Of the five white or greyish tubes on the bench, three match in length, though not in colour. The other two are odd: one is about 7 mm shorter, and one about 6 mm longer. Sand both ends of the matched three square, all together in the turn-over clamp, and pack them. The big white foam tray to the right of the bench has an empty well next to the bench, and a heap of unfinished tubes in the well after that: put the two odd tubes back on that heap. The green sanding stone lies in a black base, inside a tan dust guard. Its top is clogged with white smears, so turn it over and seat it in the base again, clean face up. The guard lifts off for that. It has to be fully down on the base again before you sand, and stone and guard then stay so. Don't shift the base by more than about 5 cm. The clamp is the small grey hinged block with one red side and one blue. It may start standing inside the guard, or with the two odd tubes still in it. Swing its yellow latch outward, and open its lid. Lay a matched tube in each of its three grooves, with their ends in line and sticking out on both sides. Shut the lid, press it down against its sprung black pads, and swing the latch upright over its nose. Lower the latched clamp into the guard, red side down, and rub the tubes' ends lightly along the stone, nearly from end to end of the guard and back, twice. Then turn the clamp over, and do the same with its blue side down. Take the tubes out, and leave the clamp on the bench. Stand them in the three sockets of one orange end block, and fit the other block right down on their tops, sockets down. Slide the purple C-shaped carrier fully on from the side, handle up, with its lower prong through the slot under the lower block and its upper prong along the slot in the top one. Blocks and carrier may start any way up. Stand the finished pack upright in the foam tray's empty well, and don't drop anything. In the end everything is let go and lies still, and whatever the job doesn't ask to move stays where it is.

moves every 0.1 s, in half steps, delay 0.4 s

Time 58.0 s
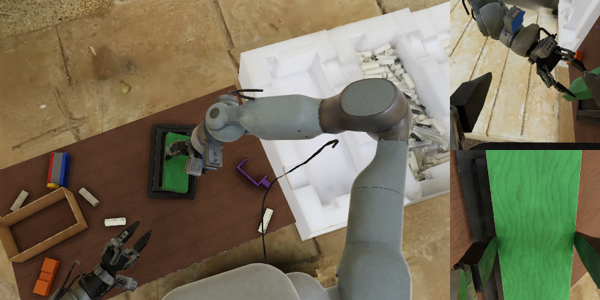C573 R466804334454588494411454504070e574686324 L455766285564498577517598488087e371685218

R495504517504500480490e454508499 L496548507
R501510519505500476490e454516499 L497546510
R486506511503500482490 L499544510
R493506508502500486490 L496536505
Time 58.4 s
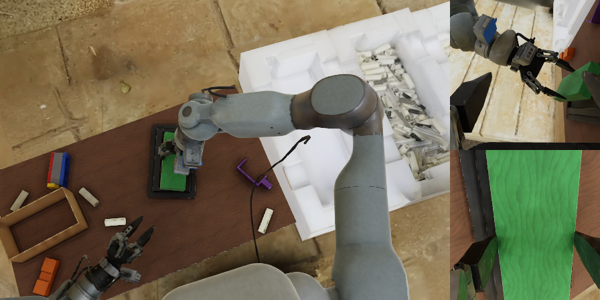C573 R464806335470595496405470502070e561685325 L455776289564498577517598488087e374693228

R500506513502502486490 L498532501
R499508510502502486490 L497530497
R498508508502500486490e476524495 L499528498
R502506509503500489490e485530495 L499526498
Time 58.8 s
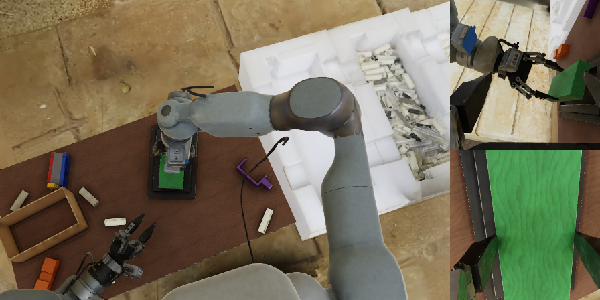C573 R463807337484599499401484501070e551686325 L455783291564498577517598488087e376699233

R499504504500502492490 L499524498
R497504503500500492490 L497522497
R496504505502500492490 L497522497
R501504504502500492490 L499520496
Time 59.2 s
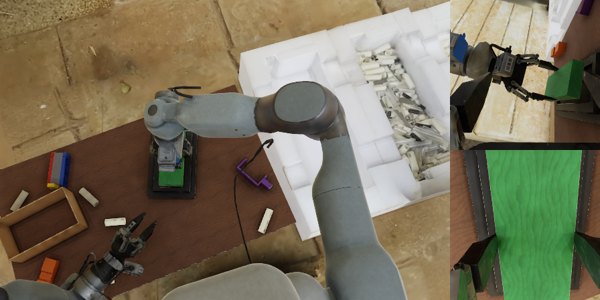C573 R463809339494600500400494501070e544689324 L455786293564498577517598488087e380702242

R503502503e499520498 L500516494
R505502504e504520499 L498512493
L497512495
R503500503 L497510495
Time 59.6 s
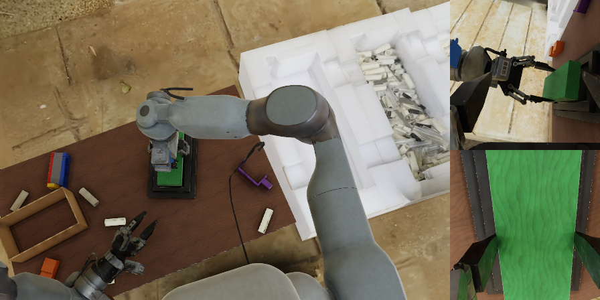C573 R462809339498600501400498501070e541691323 L455788294564498577517598488087e383703247

R503500503 L497510495
R503500503 L498510493
R503500503 L498510493
R503500503 L497510495
